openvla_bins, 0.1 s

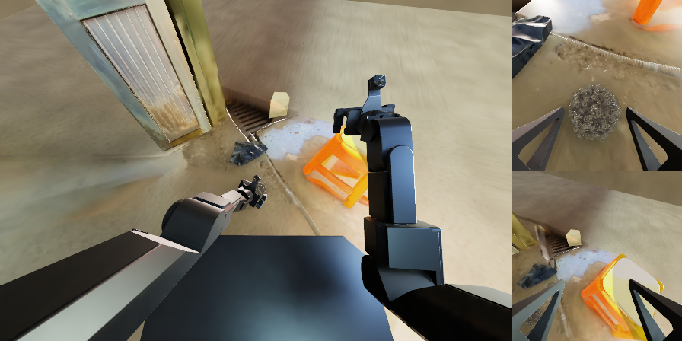R 294 -167 514, 8 -50 86, 99 -4 -11, 99. L 9 96 834, 49 -16 86, 76 56 -33, 94. Base. Camera 791, 0 -49 -87

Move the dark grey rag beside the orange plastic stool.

128 128 128 128 128 128 252 128 128 128 128 128 129 226 128 128 128
